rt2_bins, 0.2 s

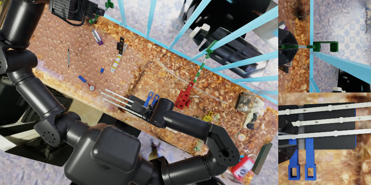R 219 -98 60, 3 3 -100, 100 4 3, 22. L 524 382 341, 43 3 -90, 8 -100 0, 8. Camera 295 32 996, -1 -1 -100, 52 -86 0

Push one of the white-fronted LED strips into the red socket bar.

0 127 127 125 127 128 130 204 130 127 127 127 129 127 255
